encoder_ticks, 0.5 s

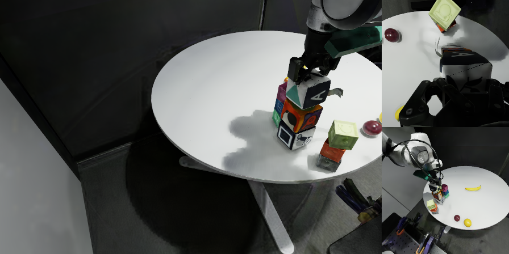R joints 2 19 3 -132 0 150 11, 521 48 222, -2 1 -100, 10 99 1, 70. Camera 142 544 655, 66 -24 -71, -43 -90 -9
2070,2261,2081,545,2050,3758,2174,70

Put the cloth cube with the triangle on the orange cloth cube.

2078,2261,2075,534,2027,3775,2203,29
